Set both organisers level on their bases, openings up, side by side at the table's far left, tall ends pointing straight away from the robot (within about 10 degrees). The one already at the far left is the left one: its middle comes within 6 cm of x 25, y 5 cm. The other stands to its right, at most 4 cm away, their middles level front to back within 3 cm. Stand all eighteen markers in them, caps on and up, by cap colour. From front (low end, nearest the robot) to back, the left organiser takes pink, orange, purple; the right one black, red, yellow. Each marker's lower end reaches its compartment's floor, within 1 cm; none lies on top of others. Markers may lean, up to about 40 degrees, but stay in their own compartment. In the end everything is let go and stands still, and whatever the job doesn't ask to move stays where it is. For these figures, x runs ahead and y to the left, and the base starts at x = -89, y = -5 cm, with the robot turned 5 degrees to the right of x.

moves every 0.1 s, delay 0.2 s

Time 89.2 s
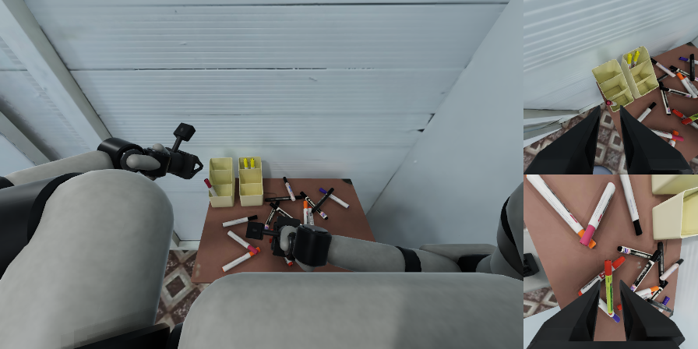C546 R512646323483591537514465593030e592585278 L448609369530571564591500458029e408543264

R500503506501499498500
R499505505501499498500
R500506504
R499503502
R499500502
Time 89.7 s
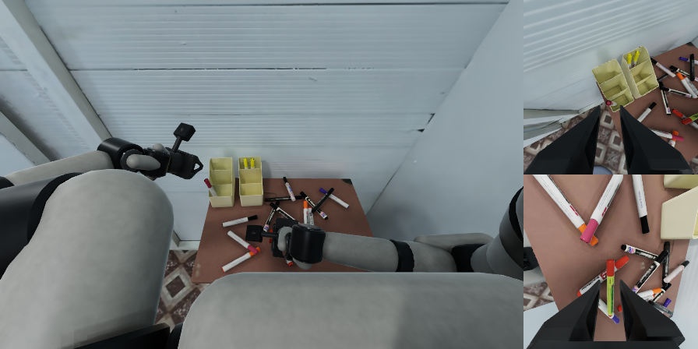C546 R513648324486592535511466593030e591583281 L448609369530571564591500458029e408543264

hold
R500500502
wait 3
R499511504
R498522508
R498525508
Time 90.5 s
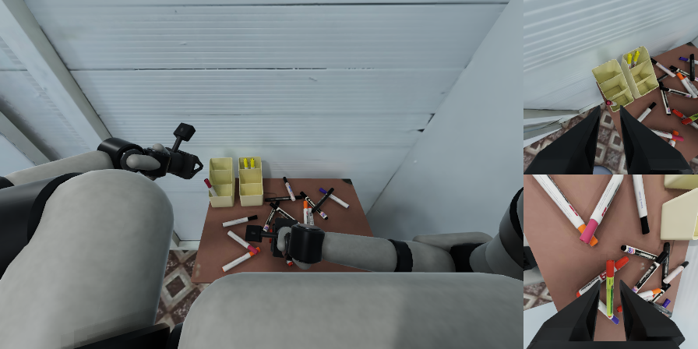C546 R512649325485592536509465593030e590584281 L448609369530571564591500458029e408543264

R497522507
R496515504
R498509502
R499504499500500501470
R499503499500500501470
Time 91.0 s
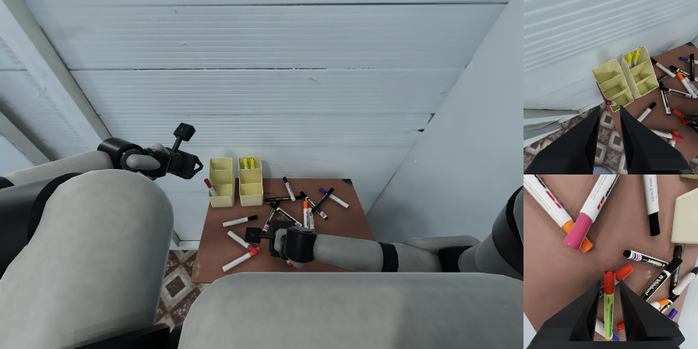C546 R511658328486592536509465593030e587586281 L448609369530571564591500458029e408543264

R500502500499501500484
R501502499499501500486
R502502500500501500486
R502502499500501500486
R501496499
R500490499500501501490
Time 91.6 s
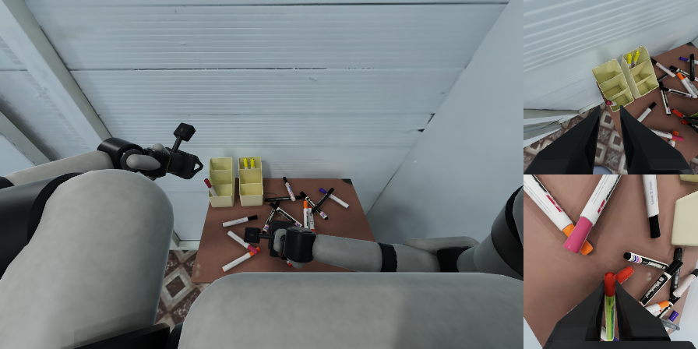C546 R511658328485592536509465593015e588586280 L448609369530571564591500458029e408543264

R498481502501501506490
R499476503501502509490
R501474509503504512490
R497475509503504516490
R497474513503504518490
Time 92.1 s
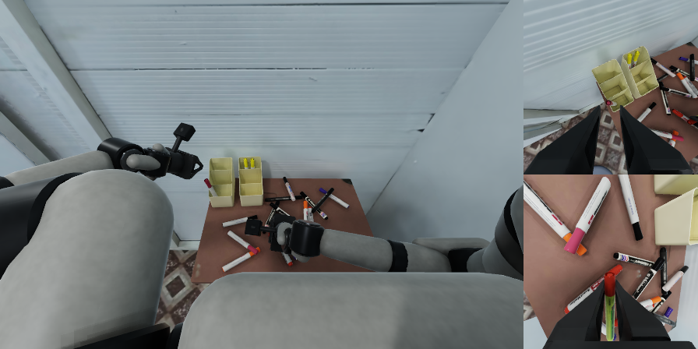C546 R509648331475589539517464592015e591586278 L448609369530571564591500458029e408543264

R497474517503505518490
R494472522503505518490
R492470524503504518490e506502495
R491468528503504518490e503502499
R492466533504505518490
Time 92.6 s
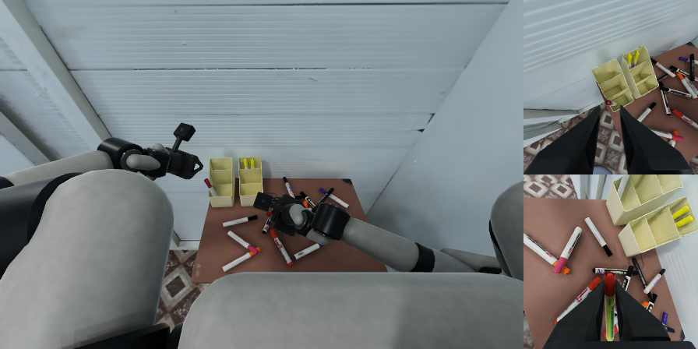C546 R507632343450573547537469588015e596588271 L448609369530571564591500458029e408543264

R490465536504505519490
R486467533504504520490
R487469535503504519490
R489473535502504518490e483511508
R487473535503504519490e480511509
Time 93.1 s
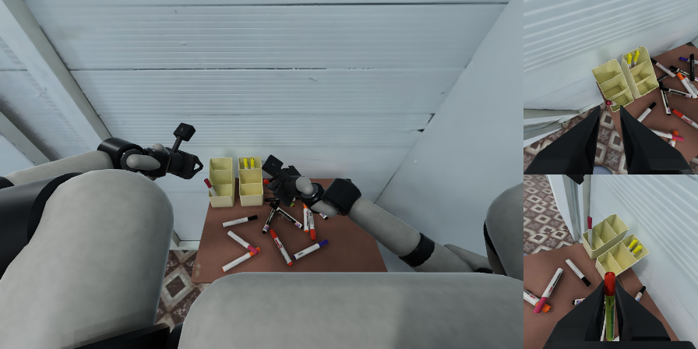C546 R503615362435550557554478581015e592592272 L448609369530571564591500458029e408543264

R488473536504504519490
R490474536504504519490
R489477533503504519490
R490485526502504518490
R491489520502503516490
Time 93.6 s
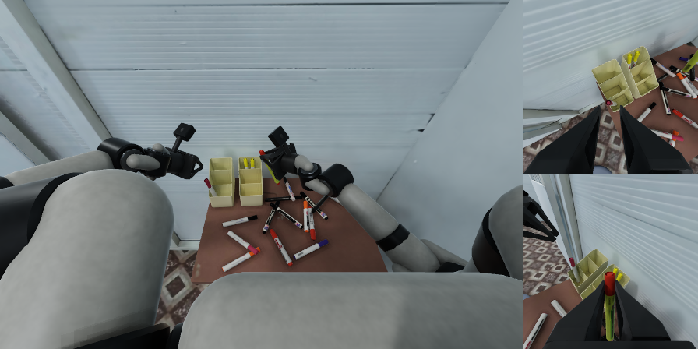C546 R499603379428526564564491576015e582597275 L448609369530571564591500458029e408543264

R493492514502502513490
R495495512502502512490
R496497511502502512490
R496500509501502510490
R497500506501501508490
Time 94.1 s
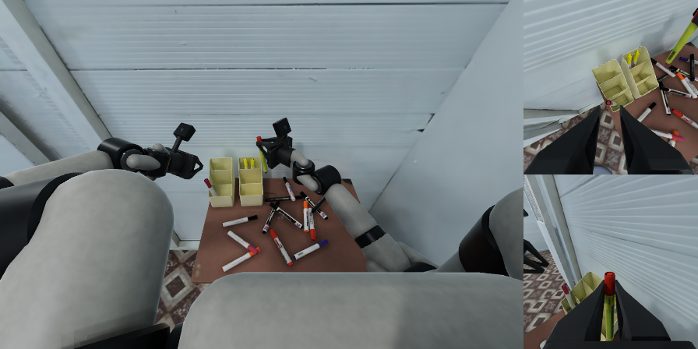C546 R497599387428506569569503572015e572601276 L448609369530571564591500458029e408543264

R497499506502502510490
R498501506502503512490
R497504504501502510490
R498504502501501507490
R500501502501501506490
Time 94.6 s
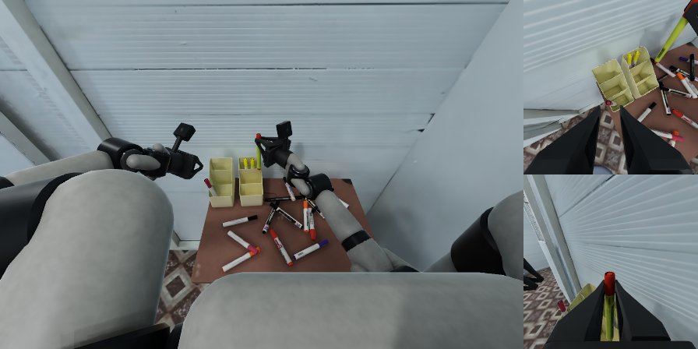C546 R496600390430493572571512570015e565603276 L448609369530571564591500458029e408543264

R499501501501500504490
hold
hold
hold
hold
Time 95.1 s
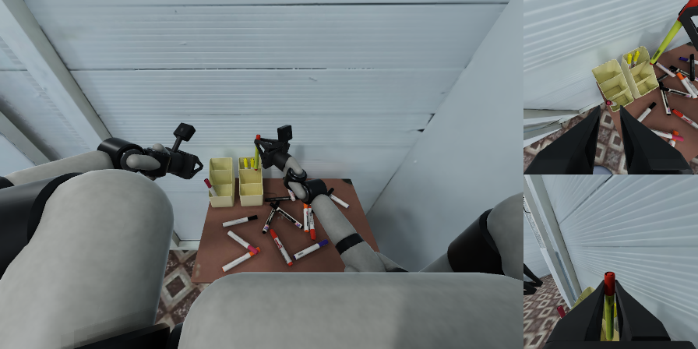C546 R496600391431489572570515569015e563604275 L448609369530571564591500458029e408543264

hold
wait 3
R500507499
R500514498
R500528497
R499537497
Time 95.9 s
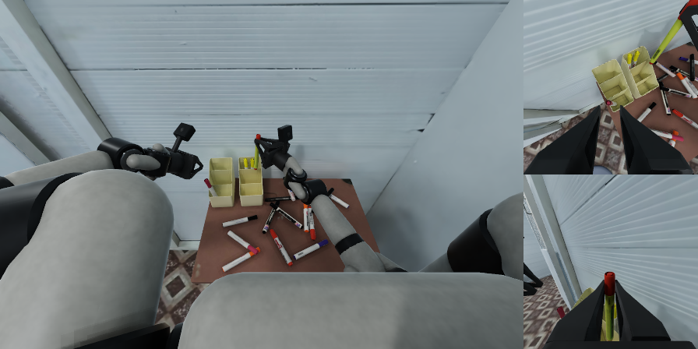C546 R496603390431487572570515570015e561604275 L448609369530571564591500458029e408543264

R499530498
R499528499
R499528500
R499528500
R498525500
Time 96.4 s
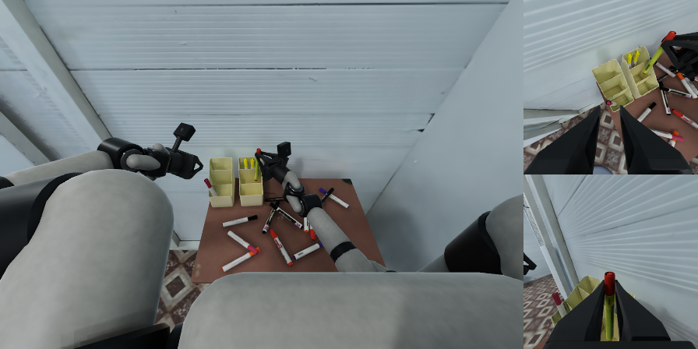C546 R496620389432488572570516569015e558604275 L448609369530571564591500458029e408543264

R499524502
R498521501
R498512501
R498499502501500500514 L503507501498500499500
R498497503501500500509 L507512501496499497500
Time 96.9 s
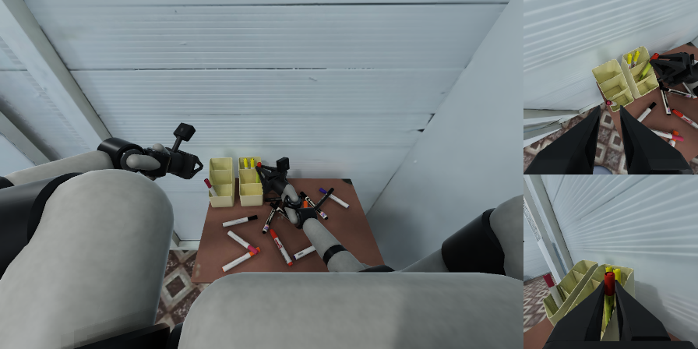C546 R496630389432489572570517569016e554604277 L449609369530571564591500458029e409546265

R500495502500500499507 L516521501493499495500
R500490503 L521528501491499495500
R501490503 L520524501493500496500
R505492502498501498500 L523520500493501496500
R509490502496502496500 L524520500492502497500
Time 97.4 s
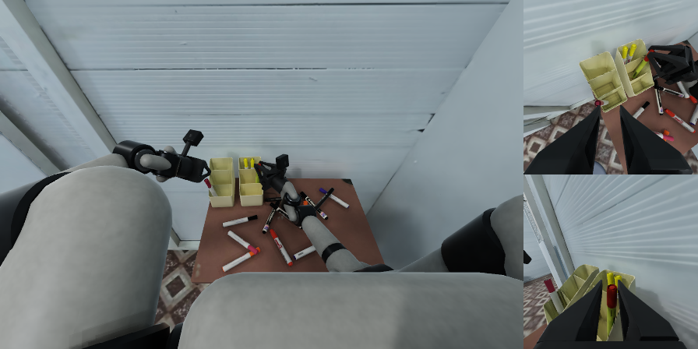C546 R495625390431488572570516570024e555604277 L457619369535576554590488459029e412555269

R510483502497502496500 L530524499492502496500
R507493500498501497500 L521516499495501498500
R513497497496502496500 L521513498495502499500
R521496496493504494500 L524515497494503499500
R526488496493504493500 L532519495493504498500
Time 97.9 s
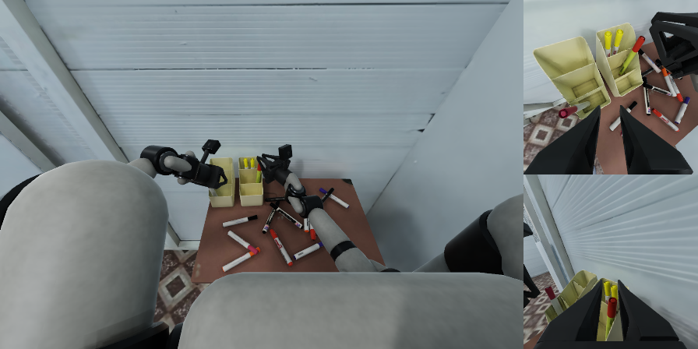C546 R499620391433495574572517567024e561604274 L467626368539580545589480458029e417563274

R516493497495503495500 L523513496495502499500
R520498495495503495506 L522510497496503500500
R530502492493503493506 L526513495495504500500
R537496491493503492500 L534516492493505500500
R526499495496503494500 L523511495496503500500
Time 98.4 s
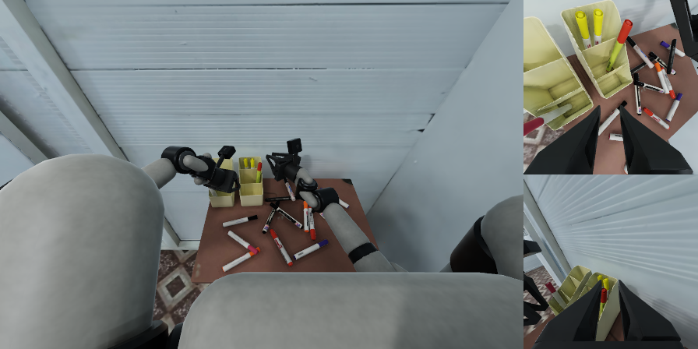C546 R509615388436508576576517562029e570605270 L480633365544583534585473455029e423569279

R523501493496503495500 L522508497497504500500e514514508
R529504490494503495500 L526510494496505501500e518515510
R538499490494503494500 L536512490494506500500
R527501494496503495500 L526509492496505500500
R523504492496502496500 L522507494497505502500
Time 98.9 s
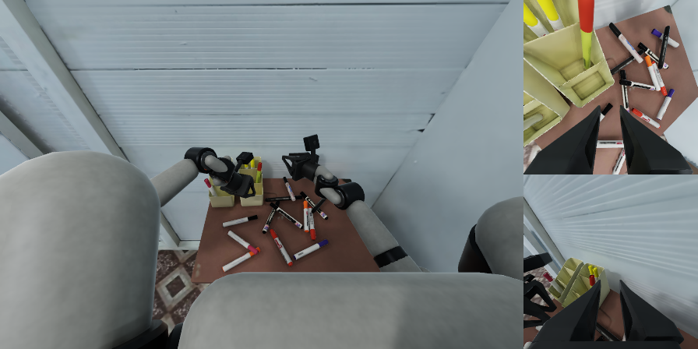C546 R526613385441520578581516557029e580603265 L494638361547586522581468451029e431574284

R529505489494502495500 L526508492496506503500
R538501489495503494500 L535510488495507502500
R524502492497502495500e510499491 L525506492497505501500
R521506491496501496500 L522505493497505502500
R528506489494501496500 L525507490496507504500
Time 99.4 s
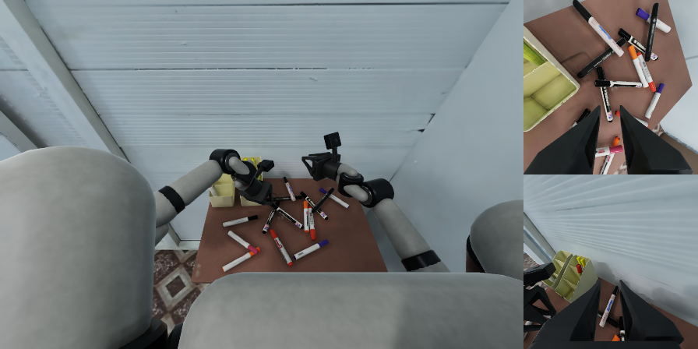C546 R541612382447529580585513552029e588601260 L508641356547587511576465445029e440578290

R536501489495502495500 L534508485496509503500
R521501491497501495500 L525504491498506501500
R518505489495500496500 L522503492498506503500
R526505488494501496500 L524506487497508505500
R537503489495503494500 L533506483497510505500
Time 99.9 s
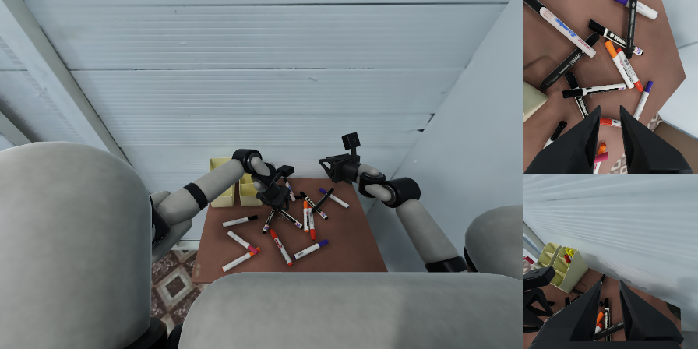C546 R553614378450537578586513549029e594599256 L519644351544590501572466440029e449579295

R520503491496501496500 L524503490498507503500
R518506490495500496500 L521502492499507504500
R526505489494501495500 L522504488499509506500
R536503488494502493500 L530505483498511506500e528489514
R520503491496501496500 L523501489499508503500e520488512
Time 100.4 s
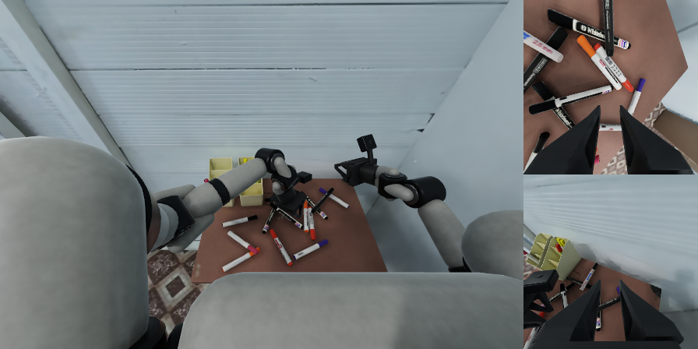C546 R569614374457547577590510543029e599596253 L531646344535593491566469431029e459577300

R519505490494501496500 L520499493500507504500
R526506488492502494500e515487497 L521501489500509506500
R534503490492503492500e517484498 L527502483500511506500
R520504494495502494500 L519500490500507503500e520487508
R516504495495502494500 L515501493500507505500e522483508
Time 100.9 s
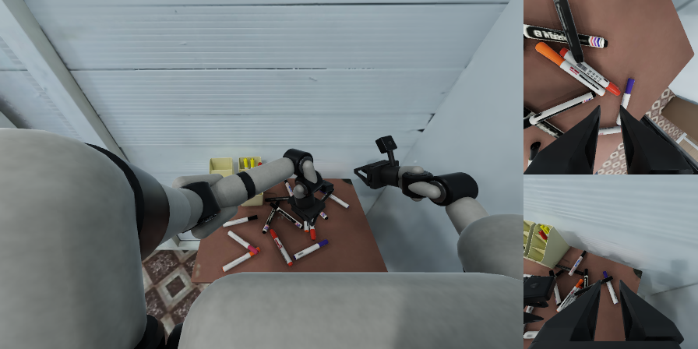C546 R583615369464558573592507539029e604592250 L543647338524596485556474422029e471572304

R518504494493503494500 L514502493501508507500
R520503494493504493500 L519500490502509506500
R515500498496503494500 L516499491501507503500
R510500499497502496500 L510502495501505503500e518486503
R507501499497502497500 L505506496501504504500e517486503
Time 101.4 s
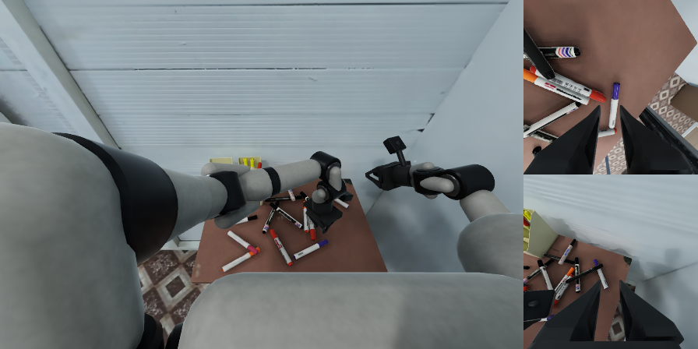C546 R590616367472567568593503535029e607588251 L551647333513598485547480414029e483567307

R507500500498502497500 L507504496501503503500
R506500500498501497500 L511501496501504502500
R506501500498501497500e506494503 L508503495500504502500
R505501500499501497500 L505505497500502502500
R503500501 L503506498501502502500e512492499
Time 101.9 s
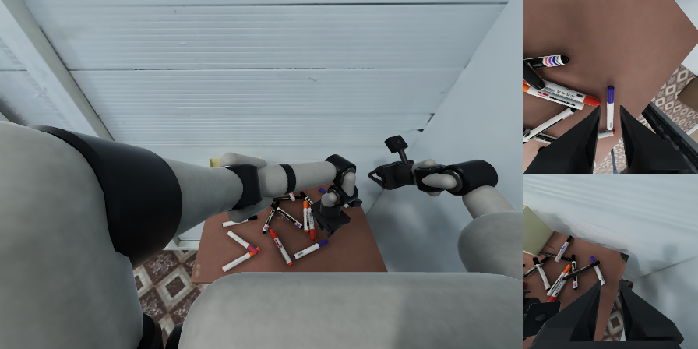C546 R592616366475570567594502534029e608587252 L553649332507599485544483412029e490563307

L502506497e509491500
L503501499
R502500501 L503499501
L502501499
L501502499
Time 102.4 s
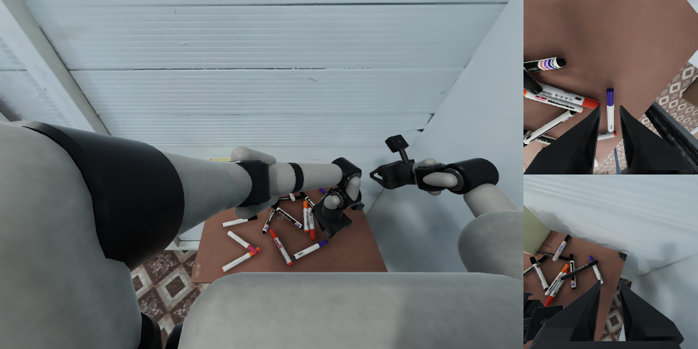C546 R592616367476570567594501533029e609586252 L553650332505599486542486411029e493560307

hold
hold
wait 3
L500512497502500501500
L500523495504500502500
L500528494505501503500
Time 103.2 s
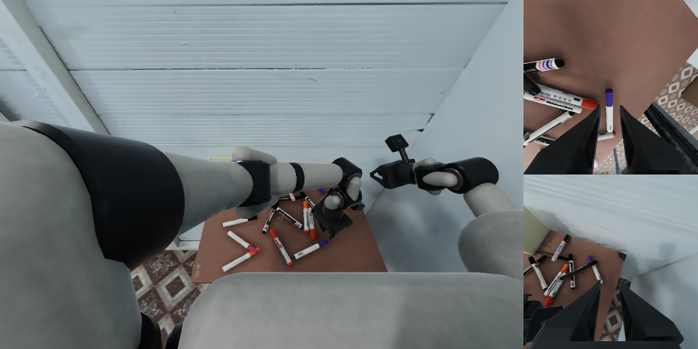C546 R592616367476570567594500533029e609586253 L554653331505599487543486411029e494562306

L500526496505501503500
L502516498503500501500
L502509498
L500505501501500500471
L499503501501500500471
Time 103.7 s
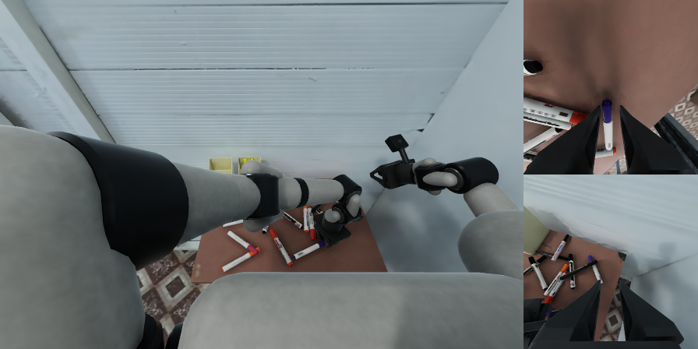C546 R592616367476570567594500533029e609586253 L554661329502600491543491410029e496565304

L500502500501500500486
L500502499501500500488
L499502500501500501488
L499503500500500501488
L499496500500500500490
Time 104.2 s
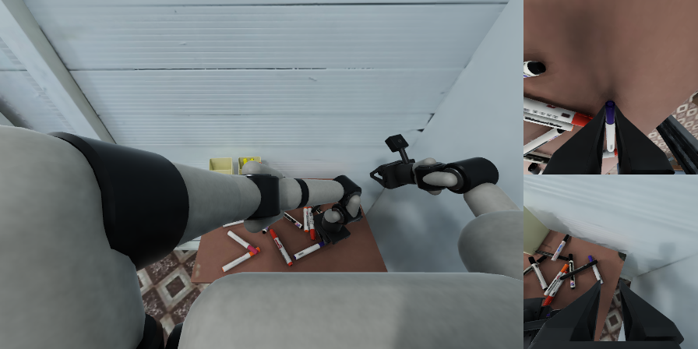C546 R592616367476570567594500533029e609586253 L554661330502600492543492410013e496566304

L498489501501499499490
L494480507502496496490
L490473516504494494490
L481474524507491492490
L476476528508488489490
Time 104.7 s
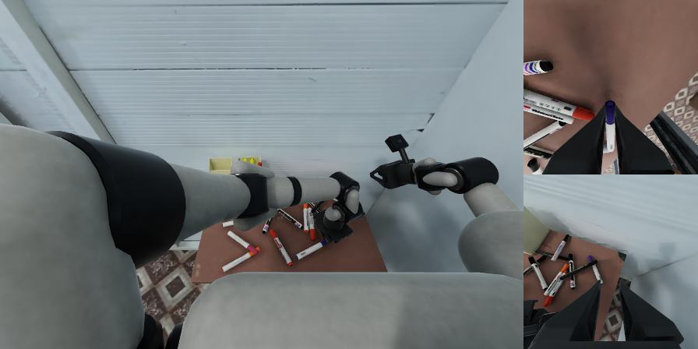C546 R592616367476570567594500533029e609586253 L553652332511599496547491412013e486562306

L472478532509487488490e460453513
L468476538511487490490e466445510
L470474541512488492490
L476477534510490492490
L478485523508492494490
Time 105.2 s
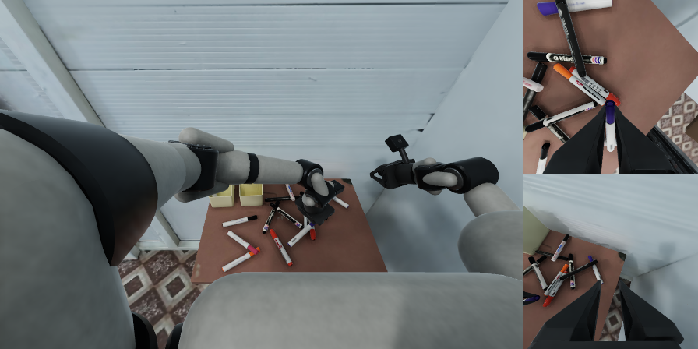C546 R592616367476570567594500533029e609586253 L541640348530594517563494423012e467550309

L477486522507493494490
L475483526508492494490
L475481529509491493490
L475483526509492493490
L474483526510493494490e482485493
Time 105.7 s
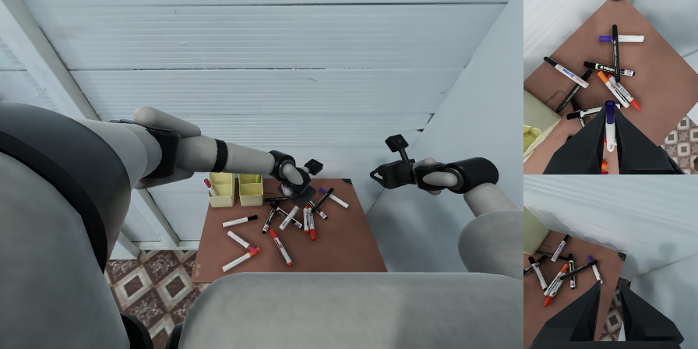C546 R592616367476570567594500533029e609586253 L532634357537587531572494430012e457543307

L473483526509493494490e484484493
L483488517505495497490
L483489515505495496490
L481486518508494495490
L472484523509493495490
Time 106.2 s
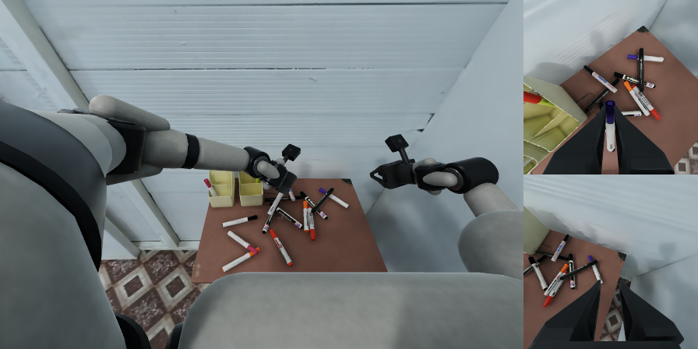C546 R592616367476570567594500533029e609586253 L521627367540579547579497438012e448538304

L479489517506495497490e493490495
L481488516507496497490e495489495
L481485518508496495490
L473483522509494495490
L477489516506496497490
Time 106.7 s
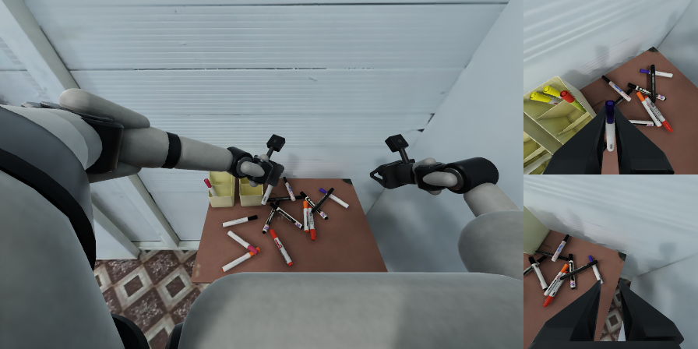C546 R592616367476570567594500533029e609586253 L510620376541568561584498446012e443535301

L480489515507496497490
L478485518509496496490
L471484520510494496490
L478491513506496497490
L480491512506496497490e497497497
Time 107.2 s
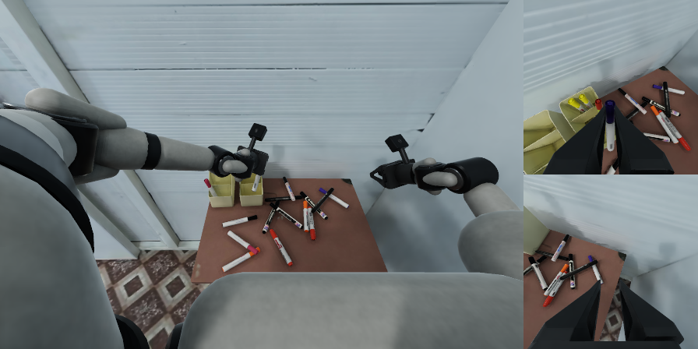C546 R592616367476570567594500533029e609586253 L497612384538556574589500454012e438533298

L475487516509496496490e496497496
L470486517510495497490
L477489513507496498490
L478489512507496498490
L474487514509496497490
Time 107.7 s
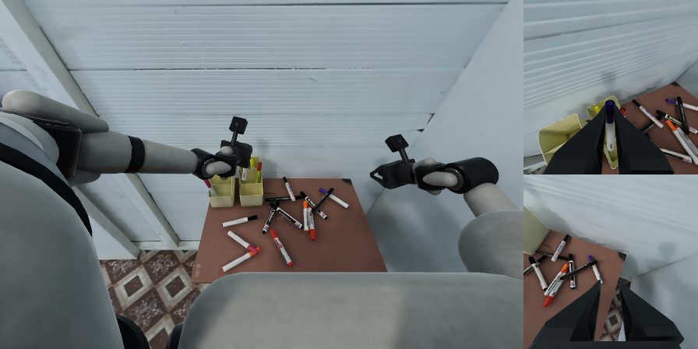C546 R592616367476570567594500533029e609586253 L485607391534544583592501462012e435533295

L469486515510495496490
L474491511507496498490
L481494508506497499490
L484491508507498498490
L484491508507498498490
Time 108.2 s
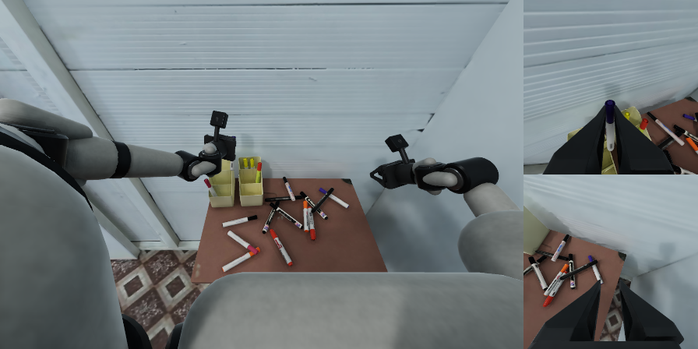C546 R592616367476570567594500533029e609586253 L473601396530530591595501469012e432535293

L484494507505498499490
L487496505504498499490
L492496504503499499490
L493496504503500500490e504498502
L493496504503500500490e504498503
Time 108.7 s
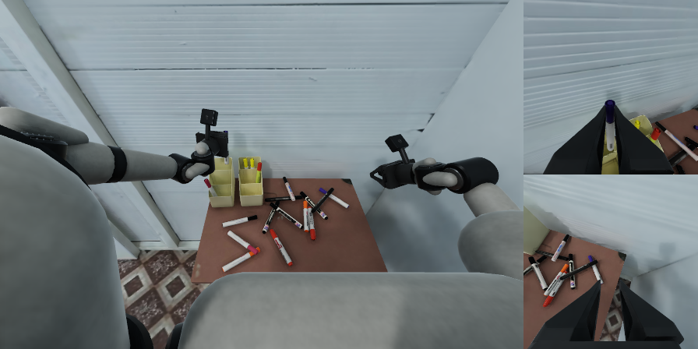C546 R592616367476570567594500533029e609586253 L467598398527522594596500472012e431536292

L494497504502499500490
L498493505503500499490
L496493505503499499490
L496496504
L498498503
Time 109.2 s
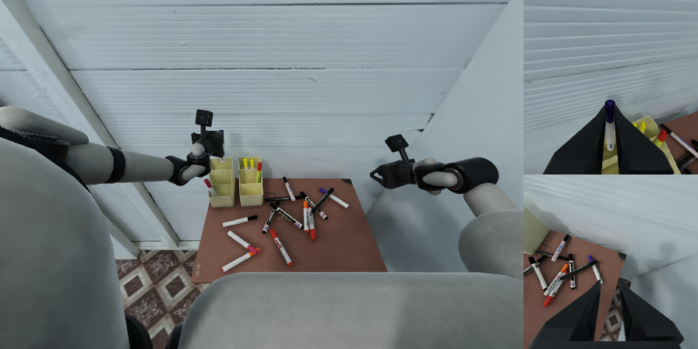C546 R592616367476570567594500533029e609586253 L463597399526518595596502474012e432536293

L499498503
L500498502
L500498502
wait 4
R495501497498500500500 L501506500
R491501495497499499500 L500511500
R478502491496498498500 L501523498500501500490
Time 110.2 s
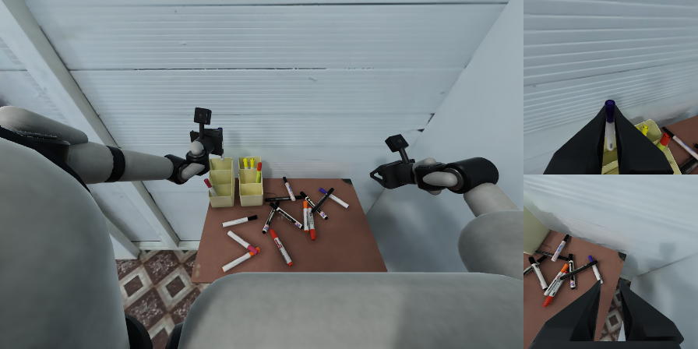C546 R592617366477572565594500533029e609586253 L462597400525517595597502475012e432538293

R468503488495498498500 L502532497
R475501492497498500500 L504526497
R478502493498499500500 L505523498
R474505489497499498500 L503523499
R464506486497498499500e493508504 L502527499
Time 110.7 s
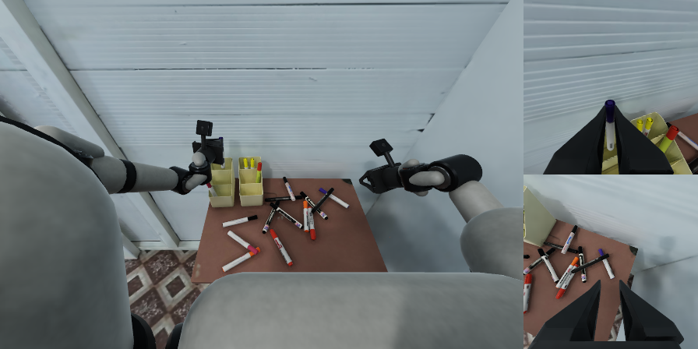C546 R583618361479577560594499535029e607588255 L462607400525517595597501475012e434545295

R467506487498499499500e491509503 L504532496
R469507488498499499500 L504529497
R466508488497498500500 L504525499
R468508488 L504522499
R468507489499500499500 L504521498
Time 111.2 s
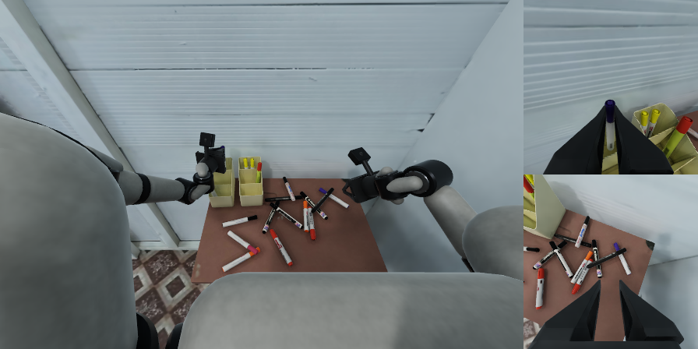C546 R565623353478582553593500538029e601593256 L462618400525516596597502475012e438553296

R468509487498500499500 L504518498
R467511486497499500500 L503513498
R468510487498499500500 L503509498
R467512487497499500500e465522495 L502507499
R467513487497500500500e464521494 L502505499500502500514
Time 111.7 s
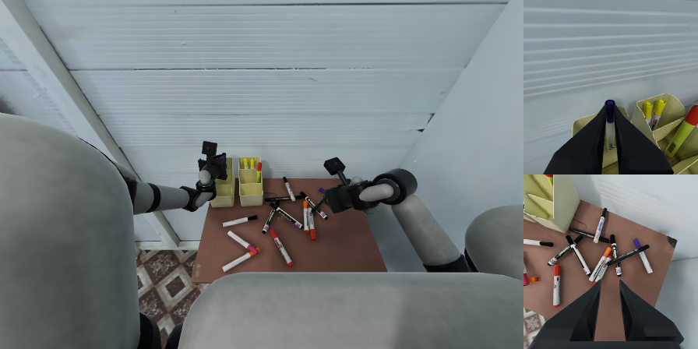C546 R549628347480584550592498540029e590600256 L462625400525517595597501475012e441559297

R465512486497500502500 L503504499500502500512
R468513486497500500500 L502502499500501500510
R470515487497500499500 L501499497
R469518487496499500500 L501497496
R471519486496500499500 L499496495
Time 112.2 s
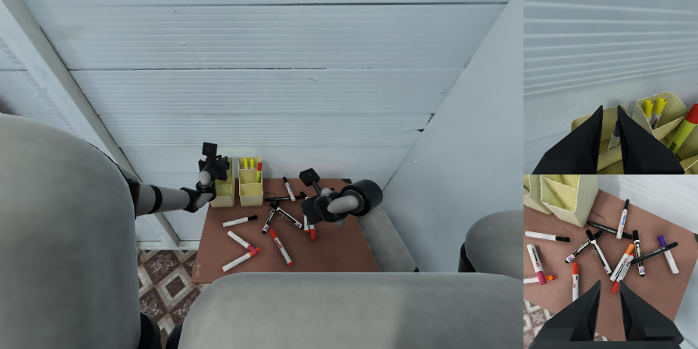C546 R532633341481587546591498541029e575607255 L462626400526516595596501474022e440558297

R472521487495500499500 L497490492498501502500
R470522488494499499500 L495485489496501503500e487473497
R475521490495500498500 L491484490495500503500e488471496
R477522492495499499500 L486481485492501504508
R480525494495499499500 L485480477488502505508
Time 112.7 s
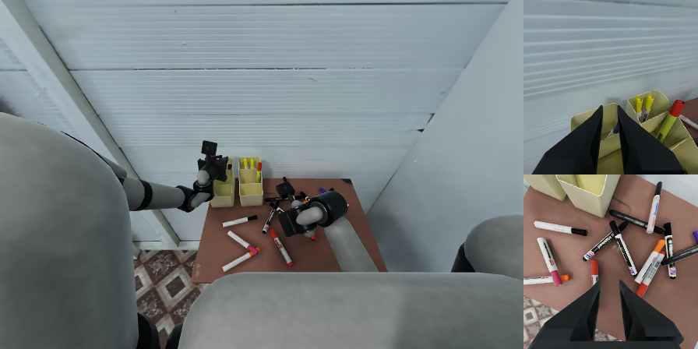C546 R518642335482590539590499543029e564610253 L463621395529522593595501470022e436550295

R487519498497500499500 L484485482491501505505
R491509501 L481485482491501505500
R496507503500501500500 L484489474487503505500
R497509501e490502498 L484490472488503505500
R497506501e489502496 L482487478490502505500
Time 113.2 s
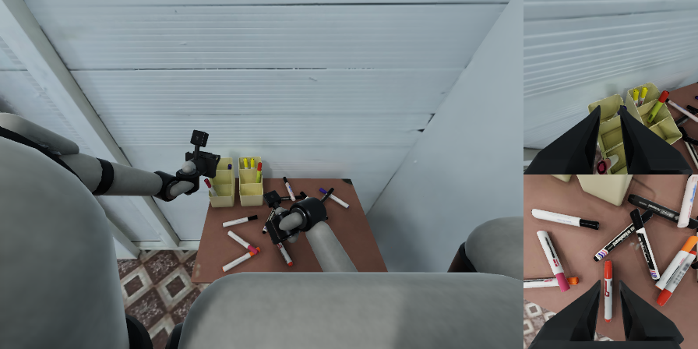C546 R513651334485593534590498544029e558611253 L456614383530544584594502465029e428532287

R494502498 L487492478490503504500
R496502497 L490495480491502503500
R498501498 L490496484493501503500
R498501499 L495498489495501502500
R498501499 L495500490495502502500
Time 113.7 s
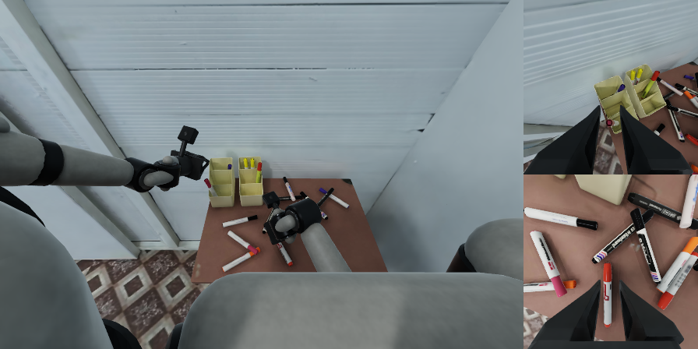C546 R512651334485593535590498544029e557611253 L451610375530557577593502462029e425521280

L496501489493502502500
Re493502497 L495500489494501502500
Re493502497 L496499491495501502500
R498501499 L496502490494502502500
L497502492495501501500
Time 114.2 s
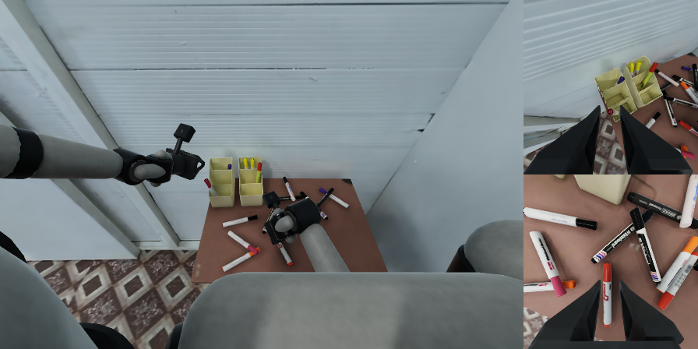C546 R512651334485593534590498544029e556611252 L449609372530564571592502460029e425516277

L497501493495501501500
L498502492494502502500
L498502494496501502500
R498501499 L498502497
L499503497
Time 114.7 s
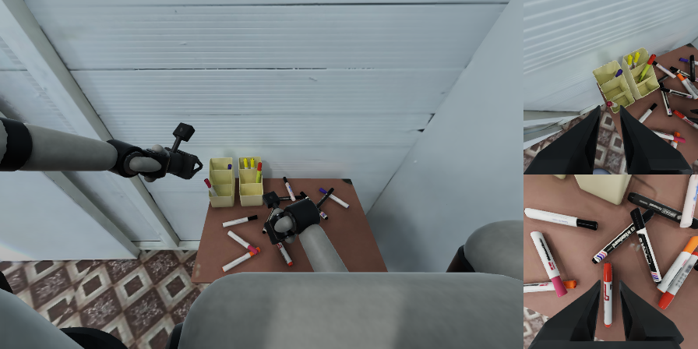C546 R512651334485593534590499544029e555611252 L448608370530570565591501457029e425514276

L499504497
L499503497
L498503497
L499503498
L500502499
